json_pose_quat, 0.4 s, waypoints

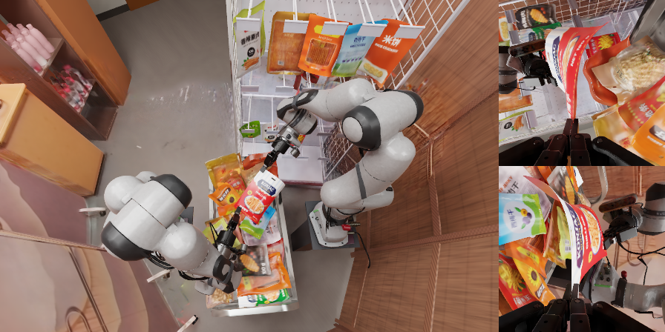R 199 -84 271, -67 61 -42, -32 28 91, 3. L 18 38 242, 91 -41 -12, -1 26 -96, 3. Camera -244 9 1275, 42 -3 -91, -5 -100 1
{"right": {"position": [0.199, -0.084, 0.271], "rotation": [0.213, 0.345, -0.770, -0.492], "gripper": 0.003}, "left": {"position": [0.018, 0.038, 0.242], "rotation": [0.425, -0.328, 0.671, -0.511], "gripper": 0.003}}

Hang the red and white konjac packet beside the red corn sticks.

{"right": {"rotation": [0.214, 0.346, -0.770, -0.493], "gripper": 0.000}, "left": {"gripper": 0.032}}
